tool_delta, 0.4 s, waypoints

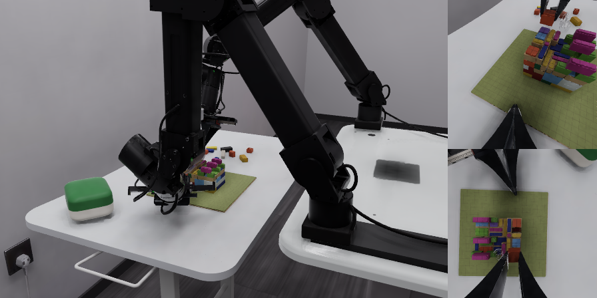R -65 326 907, -17 91 -38, -92 -2 38, 14. L -105 393 795, -1 57 82, 100 -1 2, 0. Camera 409, 0 34 94, 100 0 0

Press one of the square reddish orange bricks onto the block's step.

R500497507503501498496 L500500500500500500500
